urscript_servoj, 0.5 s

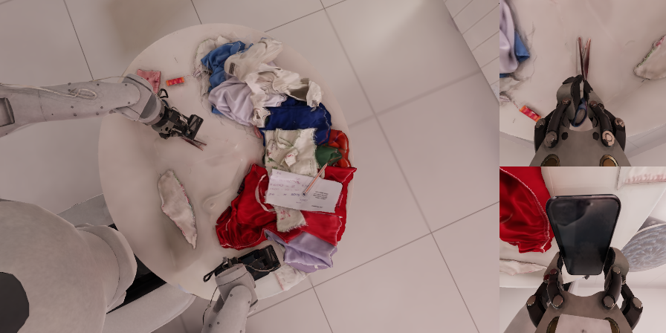R joints -69 -55 42 -97 -49 45 76, 288 -185 45, 1 0 -100, -2 -100 0, 81. L joints 95 -53 -77 -96 69 -36 -48, 301 290 53, 22 -27 -94, -78 -63 0, 0. Camera 395 -33 1107, 6 12 -99, 90 -43 0
servoj([-1.2107, -0.9523, 0.7359, -1.6967, -0.8597, 0.7793, 1.3332]) # right
rq_move(84) # right
servoj([1.6538, -0.9267, -1.3408, -1.6762, 1.2033, -0.6214, -0.8457]) # left
rq_move(255) # left

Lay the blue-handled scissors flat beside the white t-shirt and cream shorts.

servoj([-1.2107, -0.9518, 0.7359, -1.6967, -0.8597, 0.7779, 1.3332]) # right
rq_move(171) # right
servoj([1.6690, -0.8209, -1.3523, -1.6440, 1.2225, -0.7372, -0.7878]) # left
rq_move(155) # left
